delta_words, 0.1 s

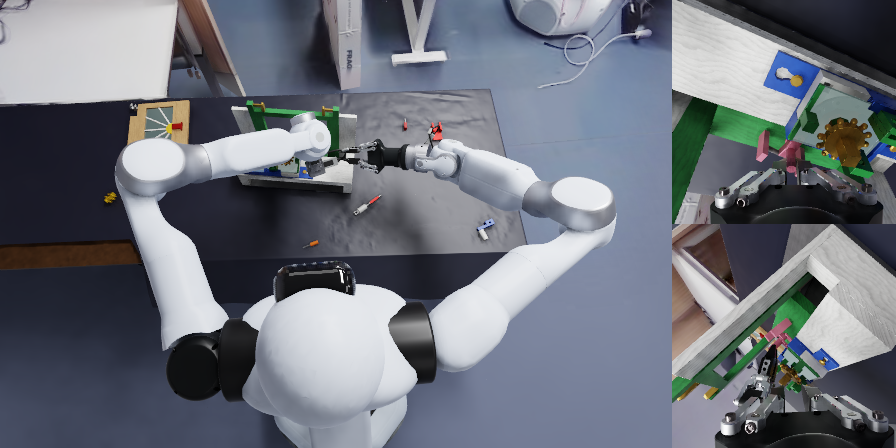R 6 997 563, -92 33 22, 7 68 -73, 19. L -129 1044 628, -20 86 47, -94 -3 -35, 10. Camera 1167, -1 94 34, 100 1 0

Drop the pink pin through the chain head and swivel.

R right 0 open 1 L left 1 down 1 tipnear 1 cw 1 tipleft 1 close 10
